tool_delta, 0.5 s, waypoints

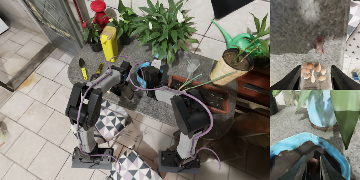R 127 697 510, 18 40 90, 98 -1 -19, 18. L -90 763 384, -11 99 11, -51 4 -86, 42. Camera 832, 1 89 46, 100 -1 0

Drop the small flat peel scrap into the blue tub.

R499500500500500500496 L502508504494502501499
